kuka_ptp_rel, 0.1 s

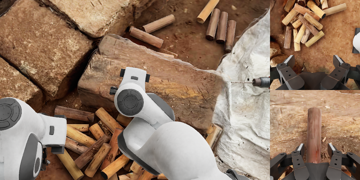R joints 13 13 4 -136 -38 170 18, 550 -18 147, 39 2 -92, -16 -98 -9, 52. L joints 0 -42 1 -153 -1 112 45, 327 206 331, 0 -3 -100, -100 -2 0, 85. Camera 144 -42 1326, 33 1 -94, 2 -100 0

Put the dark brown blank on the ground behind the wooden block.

R: PTP_REL {A1 -0.12, A2 0.07, A3 0.02, A4 -0.07, A5 0.20, A6 0.35, A7 -0.16}
R: GRIP(51.9)
